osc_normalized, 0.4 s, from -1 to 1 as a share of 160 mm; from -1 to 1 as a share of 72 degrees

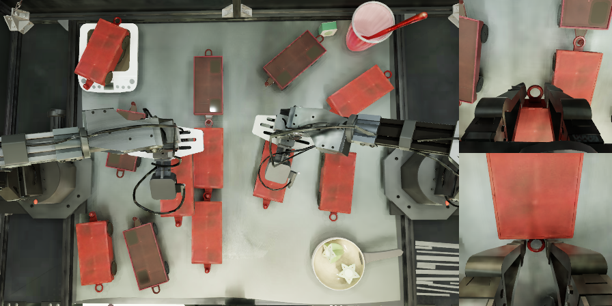R 103 -115 39, 0 1 -100, 24 97 0, 20. L 78 138 108, 0 1 -100, 6 -100 -1, 21. Camera 2 -6 850, 7 3 -100, 0 -100 -3

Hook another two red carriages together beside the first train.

[0.045, 0.318, 0.284, -0.001, -0.003, 0.130, 1.00, -0.522, -0.253, 0.042, -0.002, -0.001, -0.005, 1.00]
